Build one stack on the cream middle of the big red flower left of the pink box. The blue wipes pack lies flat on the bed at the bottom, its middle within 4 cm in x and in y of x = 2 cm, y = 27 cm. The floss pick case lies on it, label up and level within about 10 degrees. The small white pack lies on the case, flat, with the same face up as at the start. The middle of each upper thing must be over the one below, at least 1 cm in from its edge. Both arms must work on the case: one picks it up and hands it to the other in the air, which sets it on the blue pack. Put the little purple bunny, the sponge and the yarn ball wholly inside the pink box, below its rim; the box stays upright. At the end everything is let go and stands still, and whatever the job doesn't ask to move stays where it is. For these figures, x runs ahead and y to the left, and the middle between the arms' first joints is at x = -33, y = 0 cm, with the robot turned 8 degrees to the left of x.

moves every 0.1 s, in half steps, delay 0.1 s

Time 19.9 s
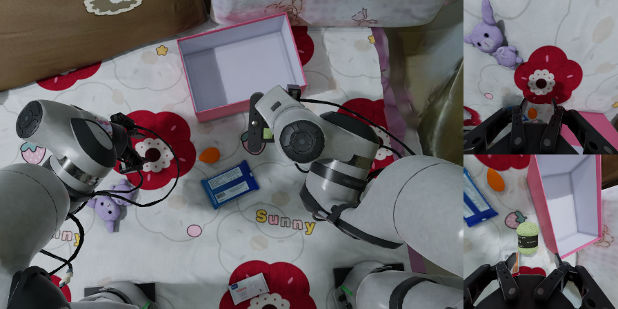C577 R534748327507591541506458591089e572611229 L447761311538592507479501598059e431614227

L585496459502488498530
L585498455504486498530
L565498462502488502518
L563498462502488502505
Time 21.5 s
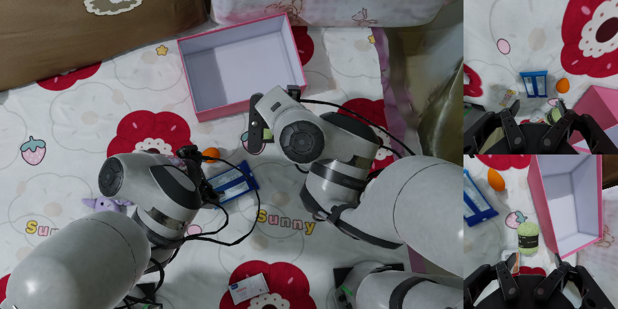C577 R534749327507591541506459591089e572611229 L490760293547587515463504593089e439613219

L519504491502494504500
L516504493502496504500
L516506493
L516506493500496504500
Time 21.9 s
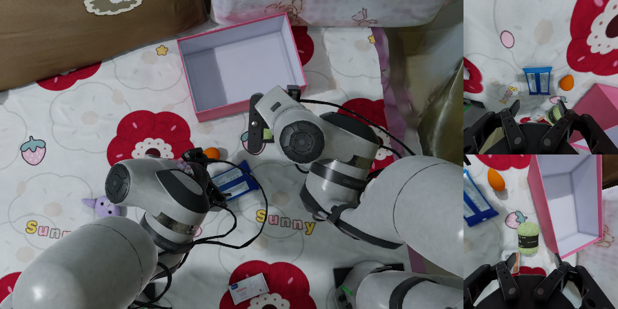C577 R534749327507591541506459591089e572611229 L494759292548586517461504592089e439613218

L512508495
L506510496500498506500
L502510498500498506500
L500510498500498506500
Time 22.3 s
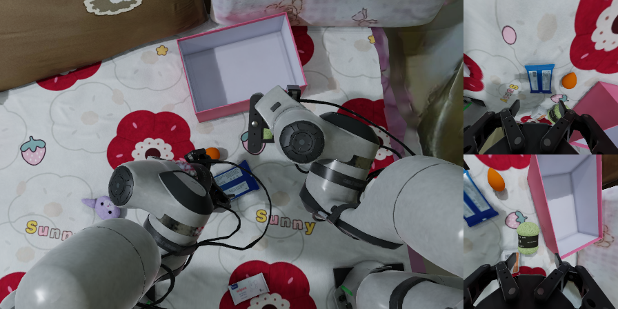C577 R534749327507591541506458591089e572611229 L495759291549586517460505592089e439613218

L500510498500498506500
L500512498500498506500
L500510498500498506500
L502510498
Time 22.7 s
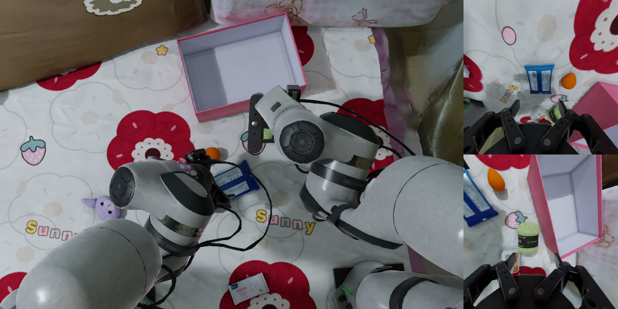C577 R534749327507591541506458591089e572611229 L495759291547586517460504591089e440613218

L502508500
L500504500
hold
hold
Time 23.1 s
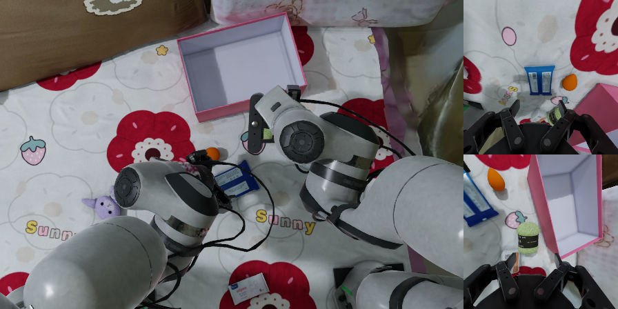C577 R534749327507591541506458591089e572611229 L496761291546587517460503591089e441614220

hold
L498496500
L498496500
L498496500
L498496500
L498496500
L498496500
R500524504500502500500 L498496500
R499548510 L498496500
R499576510
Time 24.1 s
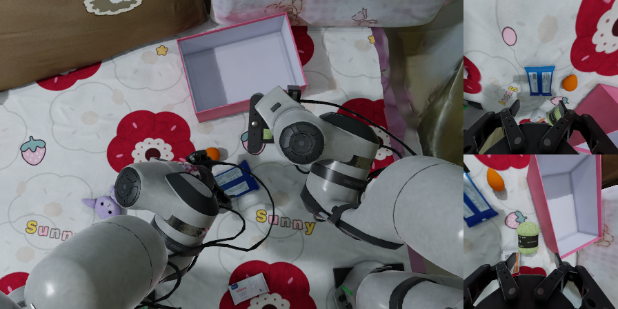C577 R534749327508590542506457590089e572611230 L495761291546587517459504591089e441614220

R495600514 L498496500
R487608519494500504500
R478610523492500505500
R474596524492500505500
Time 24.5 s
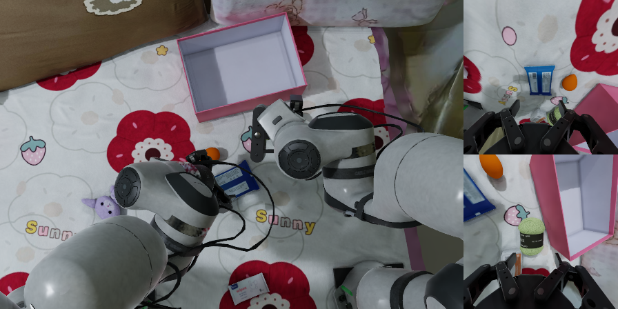C577 R537759325510589544506455589089e574613241 L496760291546587517459503591089e441614220

R476582525494500506500
R480562523496498506500
R481548521 L498502498
R483536519
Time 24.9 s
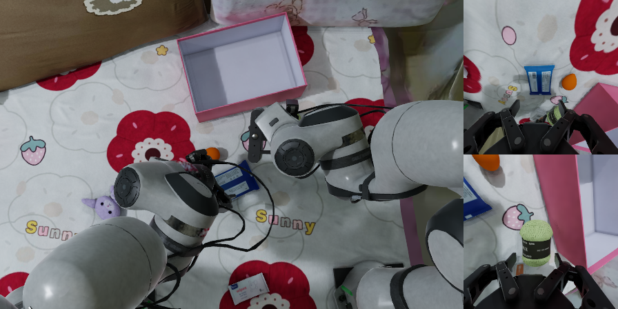C577 R536769326510590542508457590089e577617255 L495760291546587518459503591089e440613220

R485528519
R485524517
R485522517
R485520515500498502486
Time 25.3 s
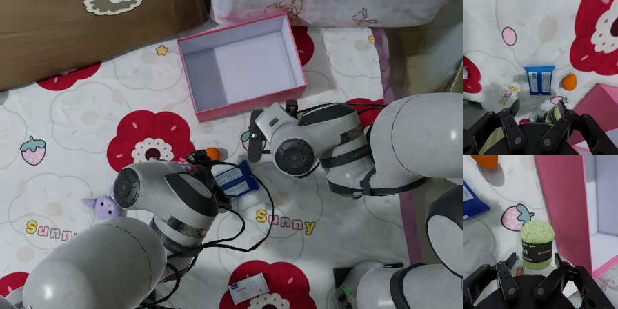C577 R536771326509590542508458590089e577618258 L495760291546587518459503591089e440613219

R485520515500498502486
R483520515500498502473
R483520515498496502487
R485520511498498502460
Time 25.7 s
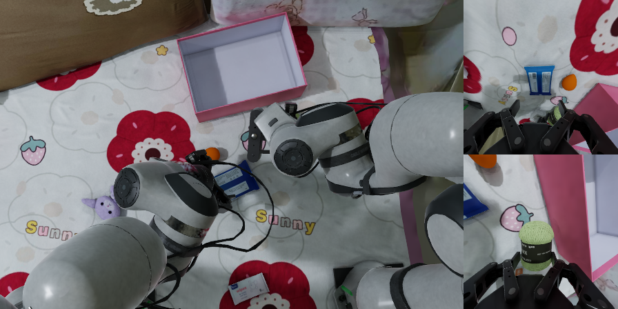C577 R535771327509590543508457590068e577618259 L495760291546587518459503591089e440613219

R490520505496498502467
R492518499496500502468
R496516494496500502470
R497508492496500502470
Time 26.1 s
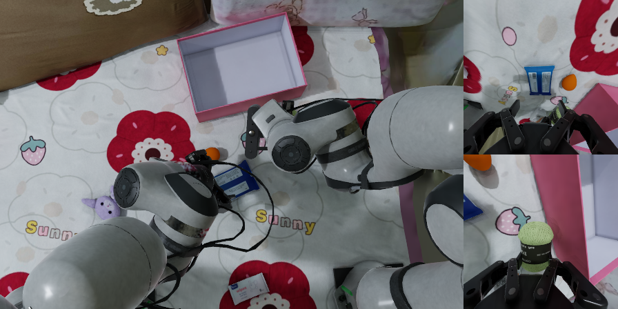C577 R534772329508590543507456590059e578619261 L495760291546587518459503591089e440613219

R497500490496500500470
R499462482
R502426474
R502378472
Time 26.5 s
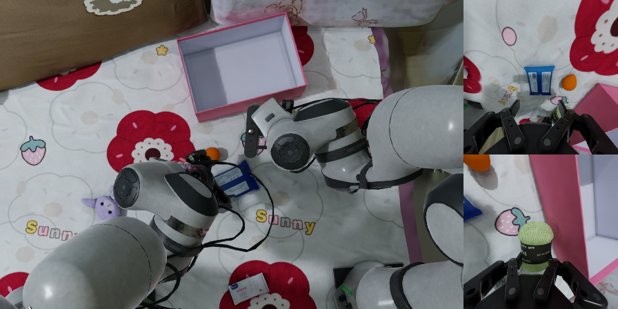C577 R533771329509591541508458590059e577619259 L495760291546587518459503591089e440613219

R510338475
R521358479510496497490e454448283
R526346494514496495490e464462279
R522340505512498497490
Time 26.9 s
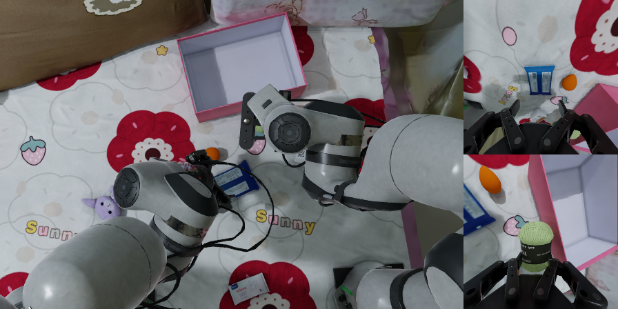C577 R530757329507593537509463592059e574614244 L495760291546587517459503591089e440613219

R513366519510512501490
R510398527506526502490
R508436527504540504490
R504462530500548506490
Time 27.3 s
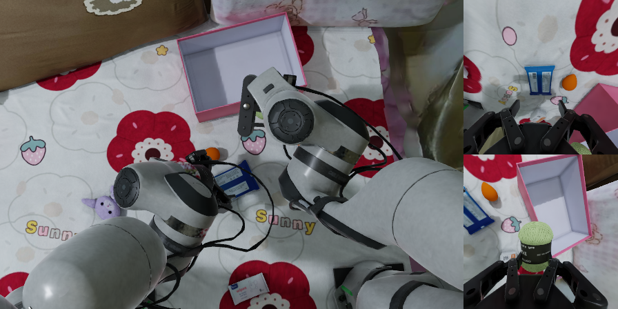C577 R530740332510591539515460590059e572611227 L495760291546587517459503591089e440613219

R498476536497554508490
R489484539495556510490
R483492545495556512490
R481496551497556512490
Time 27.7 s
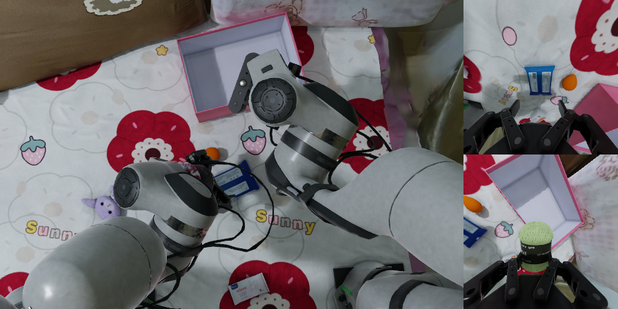C577 R530736336518592536539460583059e571611230 L495760291546587517459503591089e440613219

R480500555497556510490
R480500557499556508490
R480500561502556506490
R480500563502556504490
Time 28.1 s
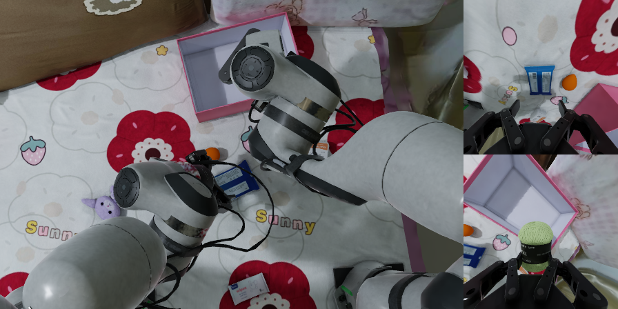C577 R528737343524593529563462568059e571613241 L495760291546587517459503591089e440613219

R480498563504554504490
R476498563504552502490
R479496545504536502490
R479494541504532502490
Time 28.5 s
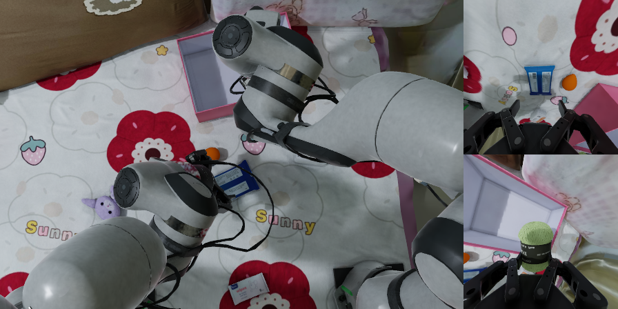C577 R526738351531592523580462547059e571617254 L495760291546587517459503591089e440613219

R484492535504530500490
R488486533504530498490
R486486529504524500490
R486486527504520500490
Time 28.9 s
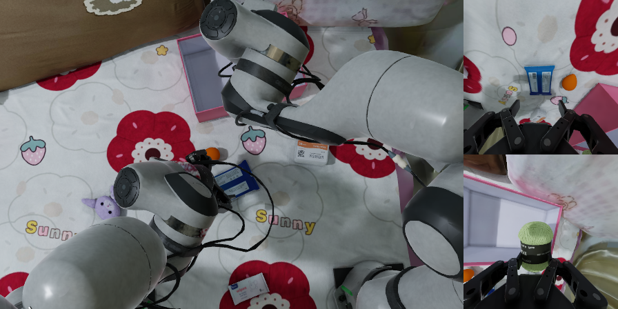C577 R524739355534592519586461533059e571621262 L495760291546587517459503591089e440613219

R488486525504518500490
R490484525504518498490
R490484525504518498490
R491484521504516500490
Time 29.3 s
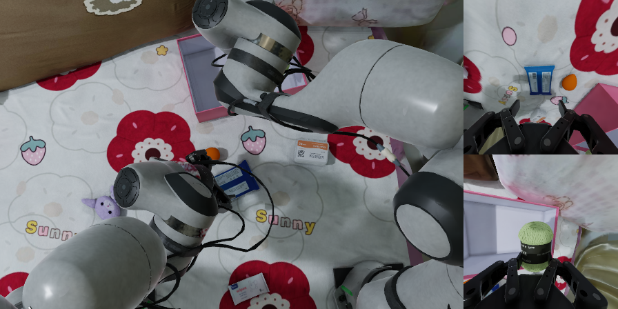C577 R523739358536592517589460523059e569624266 L495760291546587517459503591089e440613219

R491484515504510500490
R493482512
R495480508
R498480504
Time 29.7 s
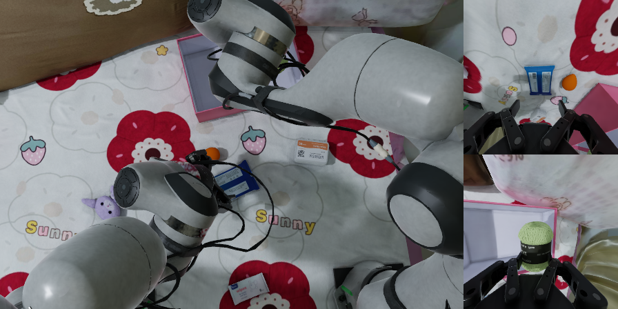C577 R522740360538591516590460518058e568625269 L495760291546587517459503591089e440613219

R498478504
R500480502
R500484500
R502488496
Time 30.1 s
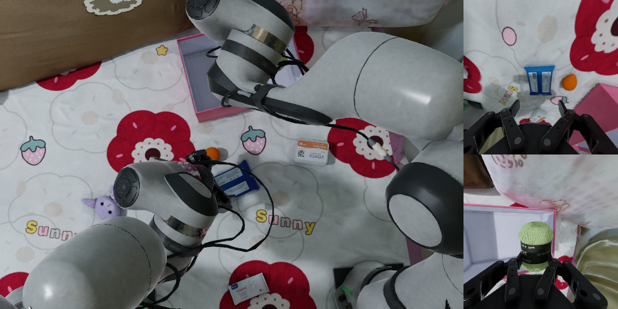C577 R522739361538591516590460517058e568625269 L495760291546587517459503591089e440613219

R502492494
R502494494
R502496494
R502498494
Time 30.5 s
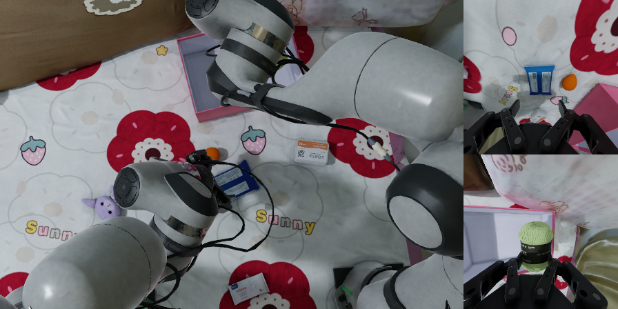C577 R522738361538591517590460517058e568625268 L495760291546587517459503591089e440613219

R503500492
R503502492
R503504492498498502473
R500504494498498502484
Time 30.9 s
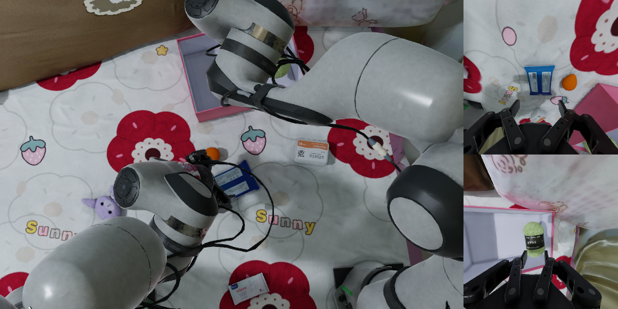C577 R522737361538591517590459517038e568625268 L495760291546587517459503591089e440613219

R500504496
R498502498
R500500500500500500500
R500500500
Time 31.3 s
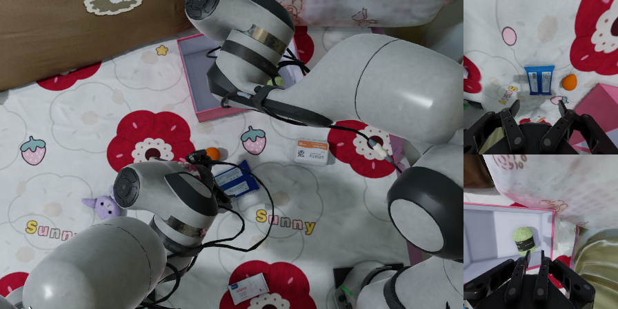C577 R522737360538591516589459518028e568625268 L495760291546587517459503591089e440613220

hold
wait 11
R498506504498490506540 L498528496500500498500
R496510506495480512540 L498558494502498496500
R495516508493466520540 L498582494
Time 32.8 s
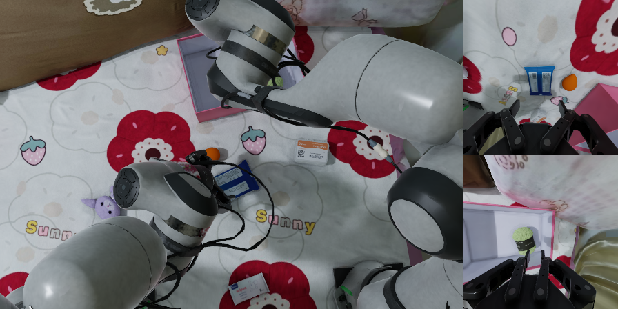C577 R522737361537591517589460520037e569624267 L495761291547587518459503591089e441614221

R498520506490460523540 L500600498
R500526504493464522533 L504590504
R500530502495470518520 L503576508
R496548498497480512507 L503556508
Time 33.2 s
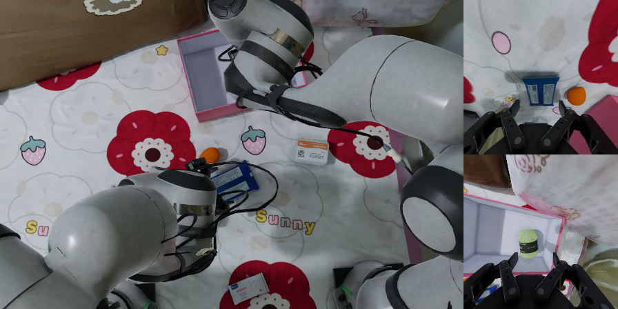C577 R521741363524595520587470538086e572623267 L495773289548586518460503591089e445617234

R492564493497490508500 L504538506
R490578495498494504500 L504522502
R492588503 L502514500
R491596511 L500508500
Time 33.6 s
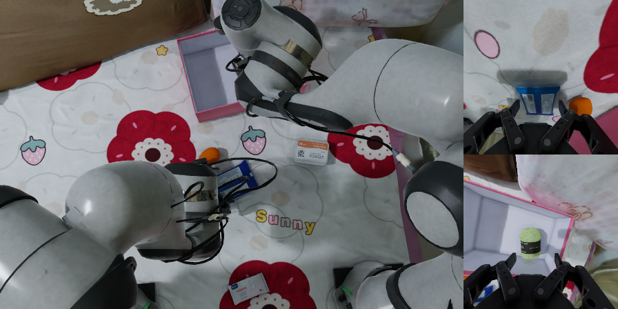C577 R522748361520596519586473544089e573624268 L495779290548586517459504591089e448620243

R489600513 L500506498
R489602513 L500506498
R487600513 L500504498
R487584513 L500504496
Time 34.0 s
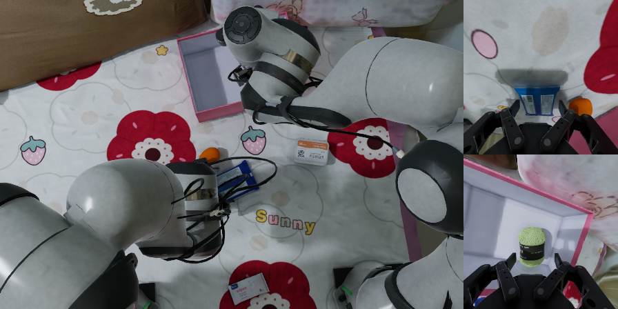C577 R522760360520596519585474545089e573628274 L495779291548586517459504591089e448620244

R487570515 L500504496
R487552519 L500504496
R487540521 L500504496
R486530523
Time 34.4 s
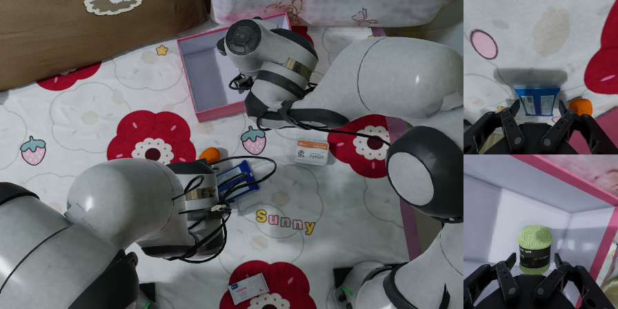C577 R522769359519596518585474545089e572632278 L495780290548586519459503591089e448620244

R486526523
R486524523
R487524521
R487522521504502502486
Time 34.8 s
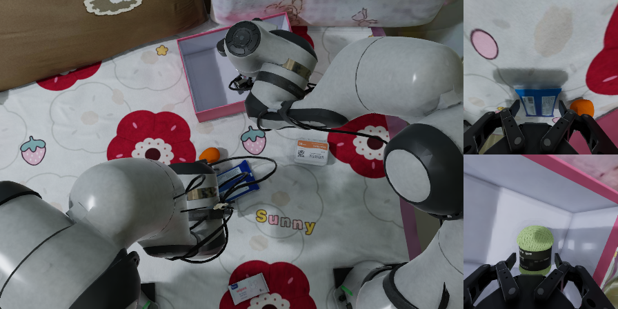C577 R522770360519596518585474545089e572633279 L495780290548586519458503591089e448621244

R487520521504502502486
R489520521502502500474
R489520521502502500486
R489518519502502500460
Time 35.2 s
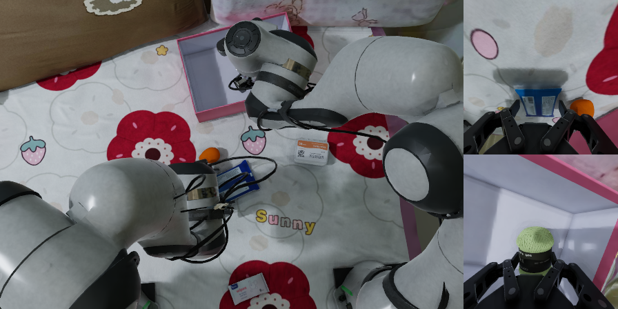C577 R522771360519596519586474545069e572633279 L495780290548586519458503591089e448621244

R491516513502502500465
R493514510500500500465
R495514508500500500465
R496506506
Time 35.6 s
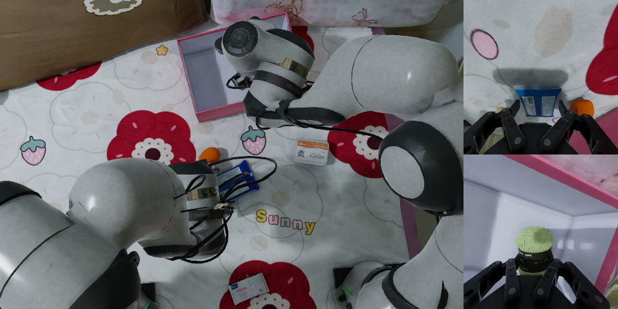C577 R521771362519596520586473544064e571634280 L495780290547586519458503591089e448621244

R496500506
R496480506
R498464506
R498452504
R500446498
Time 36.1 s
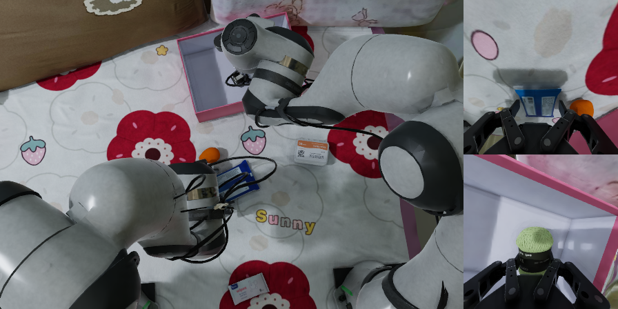C577 R520770364519596521586473543064e571634280 L495780290547586519458503591089e448621244

R507444490
R511448487494500498490
R513452487494510500490
R515458489494522502490
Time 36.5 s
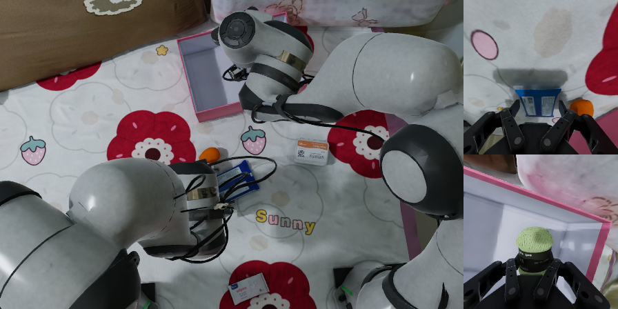C577 R519765366518596522587474542064e571633279 L495780290547586519458503591089e448621244

R513462491494528502490
R511472493494536502490
R508482495494540502490
R505486492494530502490
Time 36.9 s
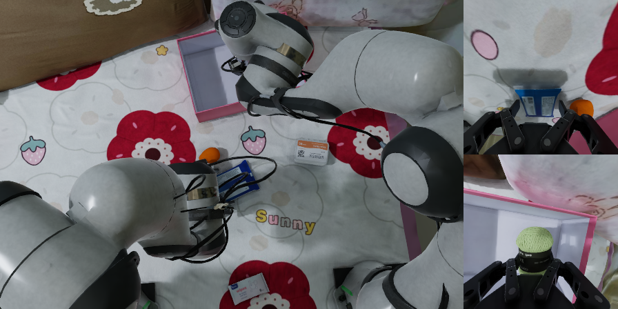C577 R520763367520596519592475530064e571633278 L495780290547586519458503591089e448621244

R501492490494520502490
R499494490494510500490
R499496488494506500490
R499494488494506500490
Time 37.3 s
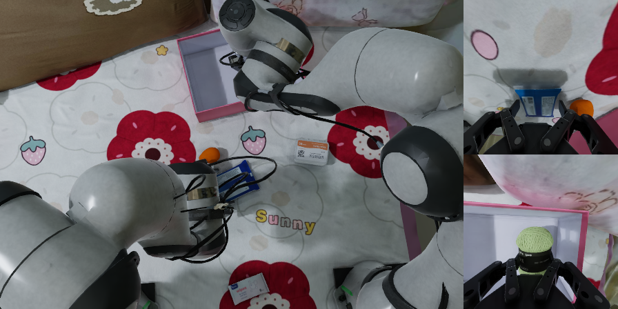C577 R520762367520596517594476522064e571633279 L495780290547586519458503591089e448621244

R501494488494504500490
R501492490
R500494494
R500494496
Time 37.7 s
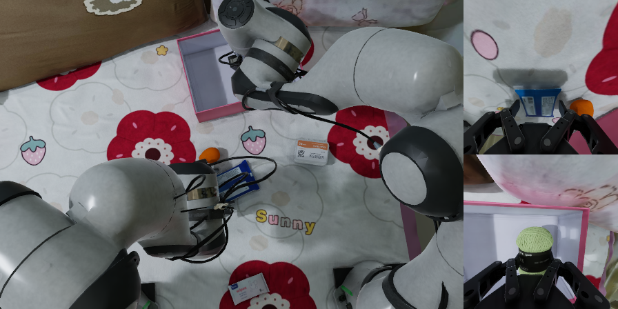C577 R520762366521597515595476520064e570633279 L495780290547586519458503591089e448621244

R500496496
R502496498
R502496498
R502496498
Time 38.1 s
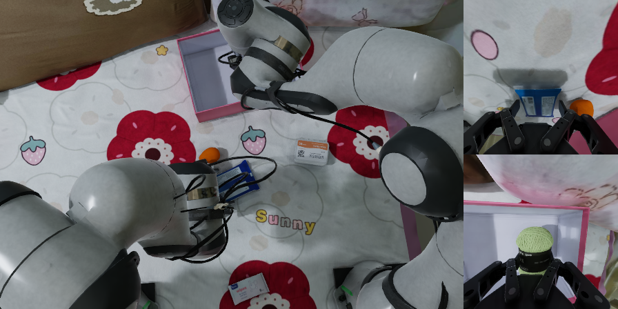C577 R520762366521597514595476520064e570633279 L495780290547586519458503591089e448621244

R502496498
R502496498
R502496498
R504496498
R504496498
R504498498
